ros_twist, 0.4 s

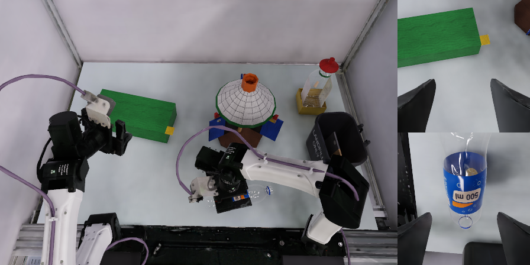R 137 -83 94, 0 0 -100, 97 24 0, 85. L 248 268 272, 84 -35 -42, -39 -92 -1, 66. Camera -180 27 983, 51 2 -86, 2 -100 -1

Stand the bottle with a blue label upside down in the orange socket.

right_twist: {linear: {x: 0.012, y: 0.023, z: -0.063}, angular: {x: 0.07, y: -0.04, z: 0.00}}
right_gripper: {position: 0.085}
left_twist: {linear: {x: 0.000, y: 0.000, z: 0.000}, angular: {x: 0.00, y: 0.00, z: 0.00}}
left_gripper: {position: 0.066}
